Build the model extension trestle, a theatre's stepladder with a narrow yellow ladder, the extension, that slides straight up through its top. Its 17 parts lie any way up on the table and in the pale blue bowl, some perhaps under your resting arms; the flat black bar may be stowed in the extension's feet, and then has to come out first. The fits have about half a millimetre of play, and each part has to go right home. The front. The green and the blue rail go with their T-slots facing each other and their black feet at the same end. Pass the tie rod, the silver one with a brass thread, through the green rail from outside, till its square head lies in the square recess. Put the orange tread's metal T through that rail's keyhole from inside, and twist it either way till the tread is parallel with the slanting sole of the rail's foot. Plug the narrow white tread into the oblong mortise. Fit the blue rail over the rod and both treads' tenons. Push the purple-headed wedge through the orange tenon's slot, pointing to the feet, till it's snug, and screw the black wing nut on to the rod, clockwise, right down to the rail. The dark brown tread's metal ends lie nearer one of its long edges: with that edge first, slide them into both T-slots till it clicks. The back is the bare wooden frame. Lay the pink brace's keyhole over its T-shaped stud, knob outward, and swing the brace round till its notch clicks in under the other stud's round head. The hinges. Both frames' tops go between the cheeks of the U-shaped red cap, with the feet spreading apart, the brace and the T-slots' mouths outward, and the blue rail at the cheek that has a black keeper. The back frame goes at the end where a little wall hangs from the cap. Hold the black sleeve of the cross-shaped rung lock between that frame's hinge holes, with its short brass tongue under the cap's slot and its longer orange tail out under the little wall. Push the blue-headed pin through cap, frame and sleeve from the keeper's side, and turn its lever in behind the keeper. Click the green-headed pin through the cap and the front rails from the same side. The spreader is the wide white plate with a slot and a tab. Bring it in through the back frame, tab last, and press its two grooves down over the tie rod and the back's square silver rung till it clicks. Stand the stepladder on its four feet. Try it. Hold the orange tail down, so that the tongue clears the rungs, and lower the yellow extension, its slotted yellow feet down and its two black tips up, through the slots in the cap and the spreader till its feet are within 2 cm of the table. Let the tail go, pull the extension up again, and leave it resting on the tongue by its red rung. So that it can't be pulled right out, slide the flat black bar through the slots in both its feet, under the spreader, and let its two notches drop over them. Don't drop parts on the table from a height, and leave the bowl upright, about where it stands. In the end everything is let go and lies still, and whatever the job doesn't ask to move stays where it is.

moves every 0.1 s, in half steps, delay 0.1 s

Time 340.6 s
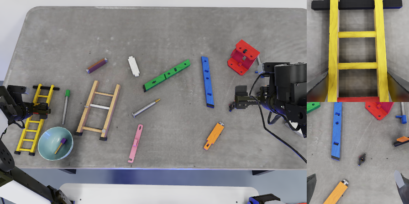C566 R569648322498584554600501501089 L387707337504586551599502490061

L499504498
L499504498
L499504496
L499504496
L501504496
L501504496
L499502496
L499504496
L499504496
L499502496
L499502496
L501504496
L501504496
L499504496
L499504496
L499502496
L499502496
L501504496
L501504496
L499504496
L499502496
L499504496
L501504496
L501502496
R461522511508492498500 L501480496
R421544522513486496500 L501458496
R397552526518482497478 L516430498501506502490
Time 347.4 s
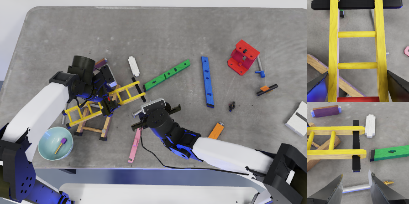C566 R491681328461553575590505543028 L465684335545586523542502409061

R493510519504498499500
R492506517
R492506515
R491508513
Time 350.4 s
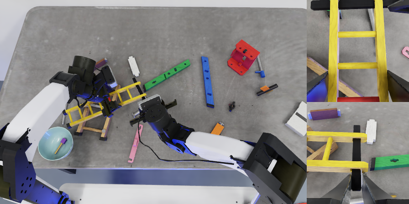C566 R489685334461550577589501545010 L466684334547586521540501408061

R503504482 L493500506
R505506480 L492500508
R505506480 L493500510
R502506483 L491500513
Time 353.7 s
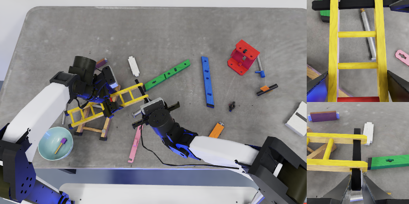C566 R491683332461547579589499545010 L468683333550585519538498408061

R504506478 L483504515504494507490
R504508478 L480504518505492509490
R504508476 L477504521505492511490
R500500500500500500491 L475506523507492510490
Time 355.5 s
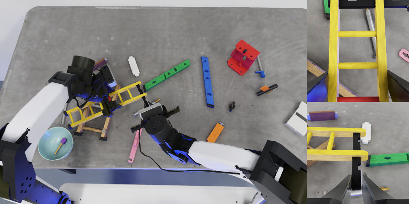C566 R491683328464546581591496542010 L466683334548585521541500409061

R504498484 L495504505
R504498486 L495502504
R504498486 L497502503
R506494490 L507502490
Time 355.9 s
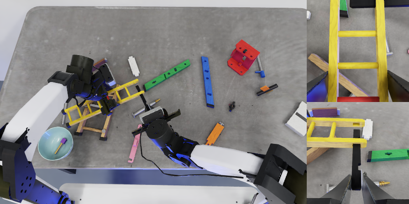C566 R492683325463547580590496544011 L464684337544586525543504410061

R505496495 L511502489495506497490
R502494499 L511502487495506497490
R502496501 L511502487495506497490
R501494502 L511502487495506497490
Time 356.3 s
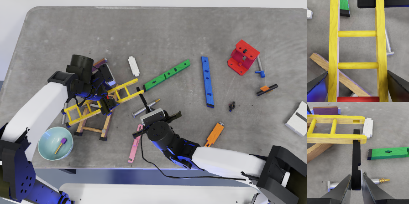C566 R492683324463547580590496544011 L464684337544586525543504410061

R501494502 L511502487495506497490
R501494504 L511502487495506497490
R501494504 L511502487495506497490
R501494504 L511502489495506497490
R501494504 L509502489497504497490
R501494504 L510502491
R501494504 L508500492
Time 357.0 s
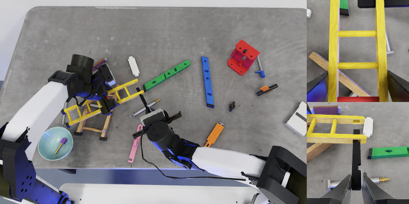C566 R492683324464547580590496543011 L464684337544586524543503410061

R501494504 L508500492
R501494504 L508500492
R501494504 L507500490
R501494504 L507502490
R501496502 L504502493
L503502495
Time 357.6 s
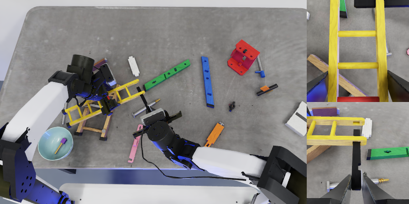C566 R493683324464547581590496543011 L465684336545586524543503410061

L503502495
L501502496
L501502496
L501502496
L503502495
L502504493
L501502496
L501502496
R498500501504500501491 L501502496
R496502499507498502491 L501502496
R495504497509496504491 L501504496
R495504495509496504491 L501504496
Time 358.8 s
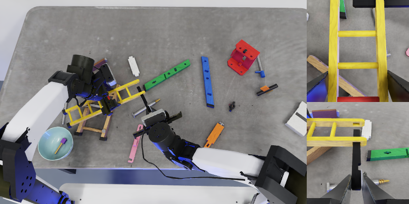C566 R493683324463543582590497543011 L465684336546586524542502409061

R495502497507496502491 L499502496
R493500498 L499502496
R495500491 L499504496
R498500486 L499504496
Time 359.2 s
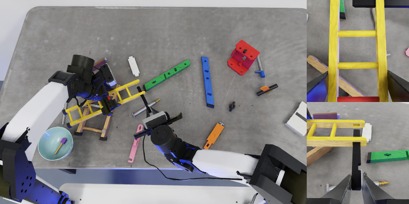C566 R493684324462541583590497543011 L465683336546586523542502409061

R501500481 L499504496
R501500481 L498502501
R498500486 L493502504
R496500485 L491502505
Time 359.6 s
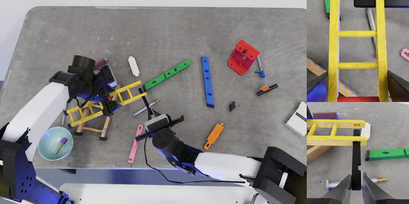C566 R494684322462540583590496543011 L466684335548585521540500409061

R497502482 L491502505
R499502480 L491504507
R500502479 L491504507502496506490
R498500484 L491502507
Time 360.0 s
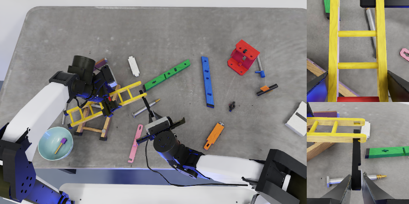C566 R495684320462540584590496543011 L466684334548585521540500408061

R498500484 L491502507
R499500482 L491502507
R499502480 L490502509
R499502480 L489502511504496505490
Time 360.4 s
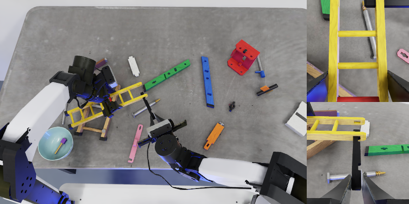C566 R497683318463540584590496542011 L467684333549585519539498408061

R497502482 L487502514505496505490
R497502482 L486502516505494505490
R499504480 L483502519506492507490
R499506475 L483502519506492507490
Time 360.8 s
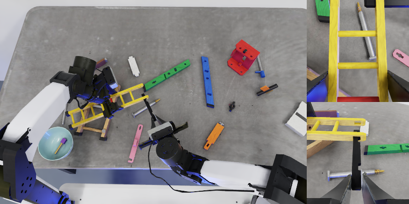C566 R497683316462539584591496542010 L468683332551585517537497407061

R500500500500500500491 L479502522507490509490
R500500500 L478502527508490508490
R497502497 L478504527509490510490
R498502494 L478504525507490509490
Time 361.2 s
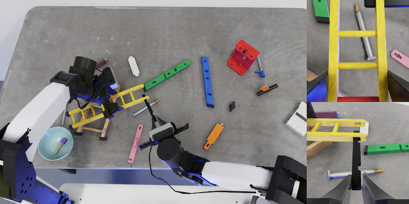C566 R498683316463539584591496542010 L468683332551585517537497407061

R498502494 L478502525507490509490
R496500495497500497491 L478502525507490509490
R495498495496500495491 L477504523507490509490
R495498495494502493491 L477504523507490509490
R493496496493502491491 L481504520507492509490
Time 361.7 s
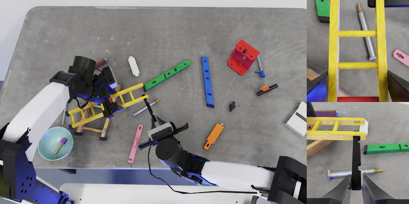C566 R497682316465542584591495541010 L467683334549585520539499408061

R497498497496502493491 L489504511504494505490
L490504509502494506490
R500502492 L490504509502494506490
R503500487 L490504507502496506490
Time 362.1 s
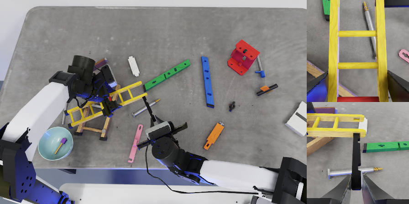C566 R497682315466543584591494540010 L467683334549585521539500408061

R503500482 L490504507502496506490
R505500482 L490504507502496506490
R503500487 L490504507502496506490
R507506488 L495500505
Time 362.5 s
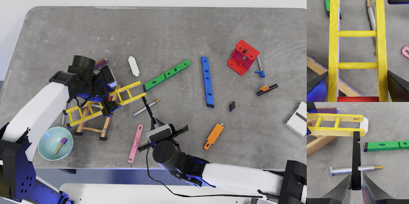C566 R497680313465542584591495541010 L465684335546586522541501409061

R510512483 L497500505
R512510482 L497500503
R512510482 L497498503
R511512487496500495491 L499498502
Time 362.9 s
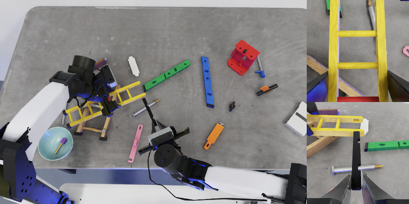C566 R498680311465542584591496541010 L465684335546586522541501409061

R510512485496500495491 L497498505
R510512485496500495491 L497498505
R512512482498500492491 L499498502
R512512482498500492491 L499498502
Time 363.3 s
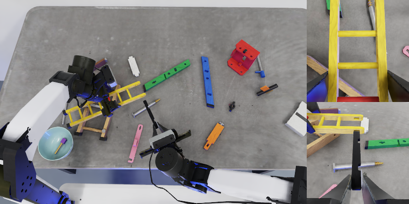C566 R499680308464542584591496541010 L465684335546586522541501409061

R511512487498500494491 L499498502
R508512492498500494491 L499498502
R507512494498500494491 L499500502
R505510496 L499500502
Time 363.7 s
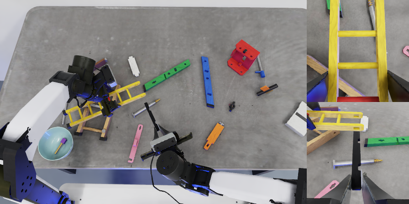C566 R500680307465542584591496541010 L465684335545586522541502409061

R505512496
R505512496
R505510496
R505510496
R505510496
R505510496
R505510496
R505510496
R505512496498500494491
R506510498
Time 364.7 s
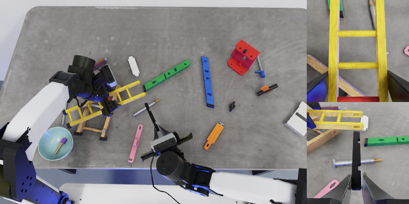C566 R500680307465543583591495541010 L465684335545586522541502409061

R504506499
R502504499
R502504499
R502504499
R502504499
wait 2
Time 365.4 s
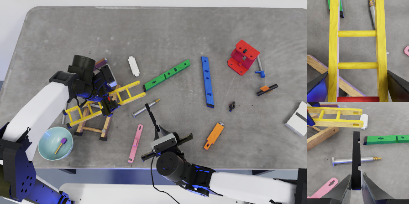C566 R500681307465543583591494541010 L465684335545586522541502409061

hold
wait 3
R544514510496518501491 L464486506500490500490
R591530520494536502491 L428472512500480500490
R622536526494550502491 L402474515498474501490
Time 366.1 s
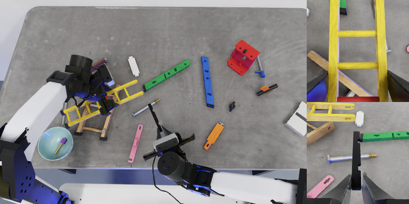C566 R511685309477545586596494528010 L456681337542587527550502413061

R623532526497552503491 L402482513498474501490
R623526524499552502491 L401492511498476501490
R625524523501552504491 L404496512500476500490
R625520523503552503491 L404498514499476498490
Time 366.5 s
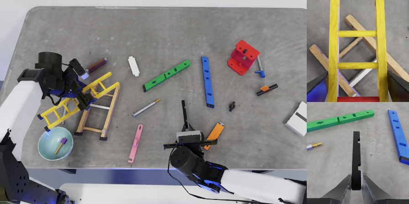C566 R534690314506546589600495495010 L436680340535587533565502424061

R625518523505554503491 L405502516499476498490
R626514521507554502491 L403508517498476499490
R628514519509554502491 L404510514498476501490
R627514515508554500491 L404514514500476500490
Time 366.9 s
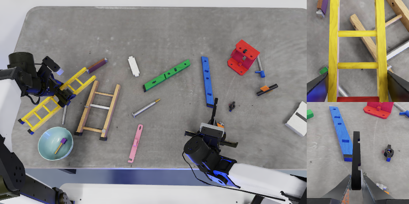C566 R558693319537543583592496461010 L416682342529588538578502438061

R624512513508554500491 L403518517500476500490
R623514509508554500491 L403524519500474500490
R624518505508554500491 L406528520500476500490
R618526498508552500491 L408536519500476500490
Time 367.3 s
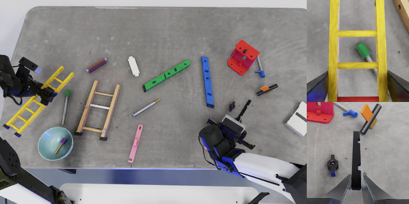C566 R581697321564540566573497432010 L398687345522588542587501452061

R611532496508548500491 L407544517501476502490
R578536497506534500491 L421558516501478502490
R549538499506522500491 L431566515501482502490
R523524500504510501491 L458562512500490500490
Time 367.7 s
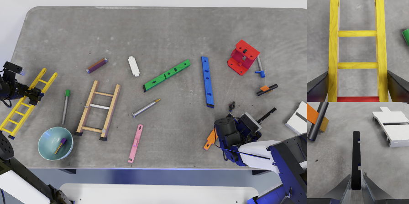C566 R594704320576539553558497419010 L385697347515588544593502463061

R509506502504504501491 L479558506
L497534503
L501516502
R503500497
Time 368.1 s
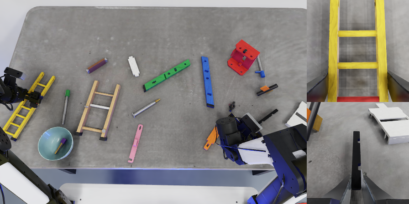C566 R595705321576538553557500418010 L382704348514589544594502465061

R503500497 L502504499
L502504499
L502504499
L502504499
L502504499
L502504499
L502504499
hold
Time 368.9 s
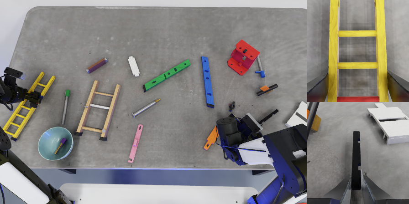C566 R596705321576538552557500418010 L382704348515589544594502465061

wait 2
R499504498 L502506499502498499490
R501510498502502499491 L502512499
R501514496 L504516501
R499510498 L502512501
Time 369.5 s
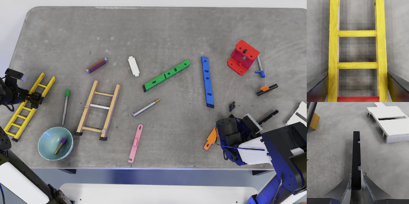C566 R596706320577538552556499417010 L382706348514588545594503466061

R498508501 L504512501
R498508501 L502512501
R498506501 L502508501
L502504499
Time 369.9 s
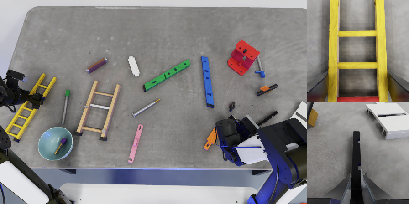C566 R596708320577537552556499417010 L382707348514588545594503466061

L504504499
L502504499
L502502499
L504502499
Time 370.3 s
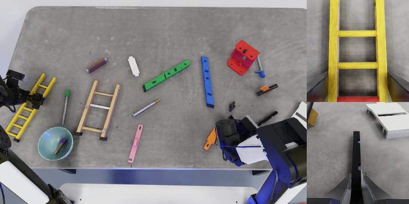C566 R596708320577537552556500417010 L382707348514588545594503466061

L504504499
L504504499
L502504499
L502504499
L502502499
L502502499
L504504499
L504504499
L502504499
L502504499
L502504499
L504504499
L504502499
L502502499
L502504499
L504504499
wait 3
R500500500500500500516 L502502499500500500517
R500500500500500500516 L502502499500500500517
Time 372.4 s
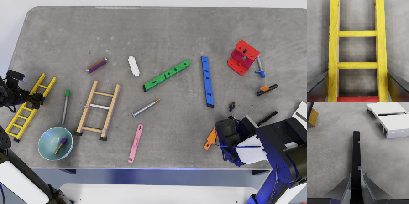C566 R596708320577537552556500417018 L382707348514588545594503466068

R500500500500500500513 L502502499500500500515
hold
hold
L503502497
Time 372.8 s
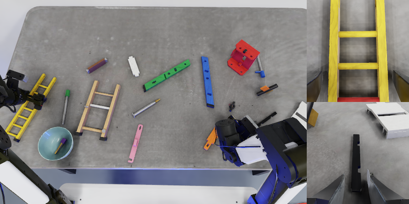C566 R596708320577537552556500417025 L382707348514588546594503466076

L503502497
R477488486 L499484490
R457474472 L497466480
R440468469500498500500 L494452477
R435472468498496499500 L492450477
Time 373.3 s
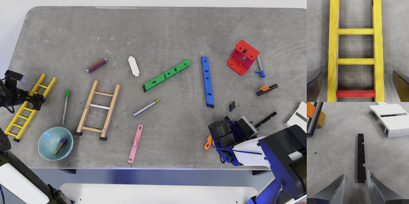C566 R586703317575537555559502419025 L381702345514588545594502466076

R414476482495488504500 L496466487
R399480495493480506500 L499482496
R389486504492478508500 L500492500
R388492502488476508500 L501492502
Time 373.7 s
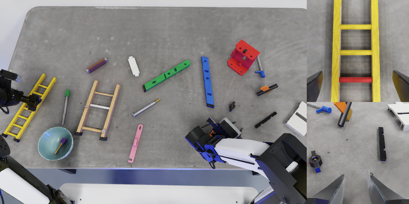C566 R568699317566541563568503427025 L381700344514588545594502466076

R387492498488478508500 L501492502
R386494494488478508500 L499492502
R385494488485478506505 L499492502
R386494484485478506505 L499492502
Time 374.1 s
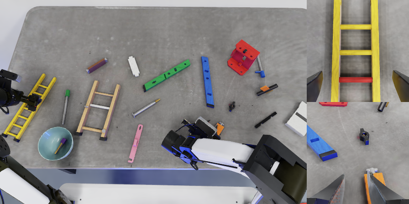C566 R541697317551549571580504440028 L381700344514588545594502466076

R388494477485478504500 L499492502
R389496473485480504500 L499492502
R390496464484480502500 L501494502
R391496460484480502500 L500496500
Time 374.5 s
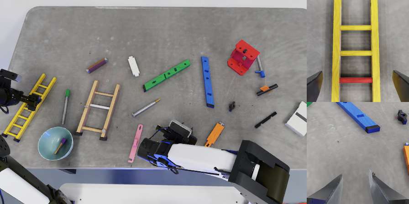C566 R521696313540556573587504450029 L381700344514588545594502466076

R396496454484480500500 L500496500
R397498450484480500500
R399498443484478500500
R400500440483478498500
